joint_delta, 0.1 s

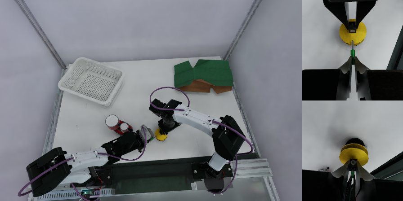R joints 46 99 72 -65 5 110, 203 -71 71, 3 -8 -100, -90 -44 0, 17. L joints -61 74 20 29 2 2, 166 4 69, 41 -80 -44, -89 -45 0, 9. Camera -85 13 959, 48 -3 -88, -6 -100 0

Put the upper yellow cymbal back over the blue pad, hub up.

R500500500500500500483 L497503509505496495491
